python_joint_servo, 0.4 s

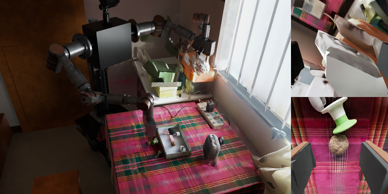R joints -32 84 64 -46 27 99 -36, 590 -185 67, 0 0 -100, 88 -47 0, 45. L joints -153 -54 124 -105 -75 131 24, 478 427 344, 0 2 -100, -100 -3 0, 72. Camera 1400 -949 1117, -61 55 -56, 67 74 0
right.servo_j([-0.552, 1.462, 1.121, -0.801, 0.467, 1.726, -0.623])
right.gripper.move(0.045)
left.servo_j([-2.670, -0.939, 2.172, -1.829, -1.303, 2.281, 0.419])
left.gripper.move(0.072)

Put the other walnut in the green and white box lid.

right.servo_j([-0.575, 1.446, 1.118, -0.821, 0.477, 1.715, -0.628])
right.gripper.move(0.046)
